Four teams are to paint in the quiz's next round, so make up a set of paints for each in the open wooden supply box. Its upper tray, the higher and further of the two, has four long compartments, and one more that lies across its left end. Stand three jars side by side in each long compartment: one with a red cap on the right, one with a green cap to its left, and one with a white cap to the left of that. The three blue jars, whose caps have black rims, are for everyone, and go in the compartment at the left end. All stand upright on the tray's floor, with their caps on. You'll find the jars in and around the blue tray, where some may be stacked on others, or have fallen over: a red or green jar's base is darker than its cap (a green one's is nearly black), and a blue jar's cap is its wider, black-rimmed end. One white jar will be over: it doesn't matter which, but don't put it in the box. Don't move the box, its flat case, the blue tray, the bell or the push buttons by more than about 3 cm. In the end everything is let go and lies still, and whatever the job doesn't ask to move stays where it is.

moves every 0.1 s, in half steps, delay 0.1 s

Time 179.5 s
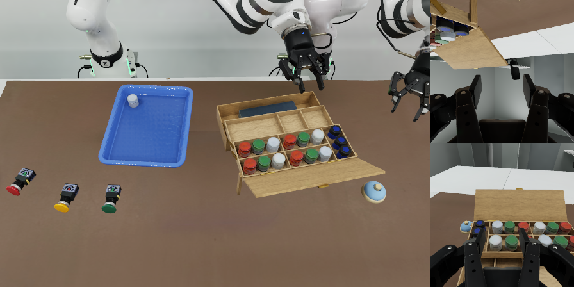C554 R569662410519534408402500480053e451596500 L626664390451542424584500446053e604580529

hold
hold
hold
hold
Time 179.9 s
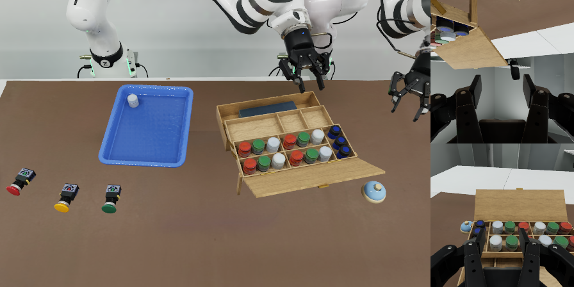C554 R569662410519534408402500479053e451596500 L626664390451542424584500446053e604580529

hold
hold
hold
hold
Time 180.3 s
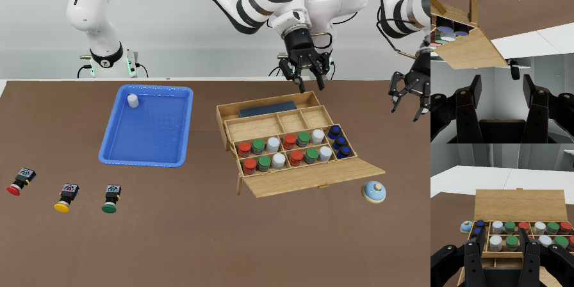C554 R569662410519534408402500479053e451596500 L626664390451542424584500446053e604580529

hold
hold
hold
hold
